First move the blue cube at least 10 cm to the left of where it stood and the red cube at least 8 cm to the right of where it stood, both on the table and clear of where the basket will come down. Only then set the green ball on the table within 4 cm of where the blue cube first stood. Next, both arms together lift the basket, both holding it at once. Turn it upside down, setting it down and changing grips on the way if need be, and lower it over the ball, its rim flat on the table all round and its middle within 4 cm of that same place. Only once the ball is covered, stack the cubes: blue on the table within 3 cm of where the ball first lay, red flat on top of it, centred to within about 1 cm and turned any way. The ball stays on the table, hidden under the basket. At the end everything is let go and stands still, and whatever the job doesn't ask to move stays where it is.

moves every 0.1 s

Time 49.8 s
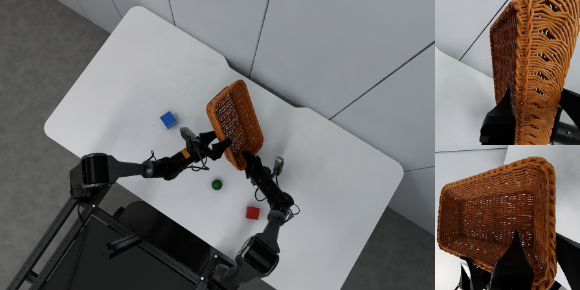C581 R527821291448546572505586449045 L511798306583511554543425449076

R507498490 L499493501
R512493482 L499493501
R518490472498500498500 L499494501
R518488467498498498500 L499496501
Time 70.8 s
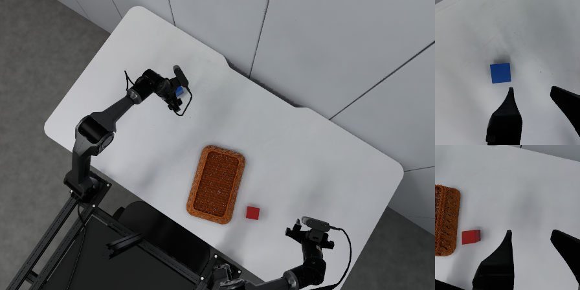C581 R582812229517586549596497471065 L463832348519598508551497414068

L527492464503507493500
L527492464503507493500
L527493464503507493500
L526493464503507493500
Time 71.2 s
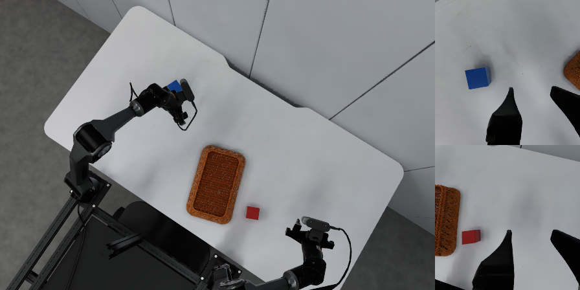C581 R582812229517586549596497471065 L469832337524597508546496411068

L526493463503507493500
L526492463503507493500
L526492463503507493500
L526492463503506493500
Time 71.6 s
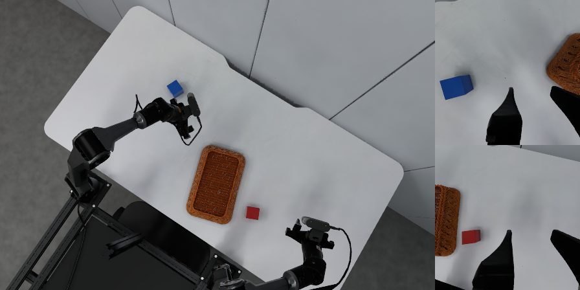C581 R582812229517586549596497471065 L477832323531595507537495407068

L526493463502506493500
L526493462502506493500
L526492462502506492500
L526492462502505492500
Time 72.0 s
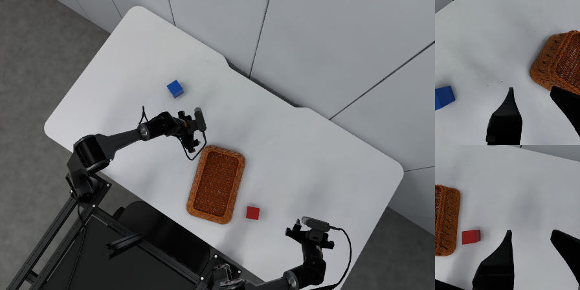C581 R582812229517586549596497471065 L483832312536593506529495405068

L526492462501505492500
L526492462501505493500
L525491462501506493500
L525491461501506493500
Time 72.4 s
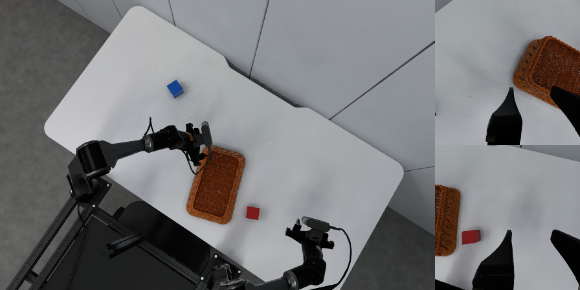C581 R582812229517586549596497471065 L491832300541591504522494403068

L524492461502506492500
L524493461501505492500
L524494461501505493500
L524493462501506493500
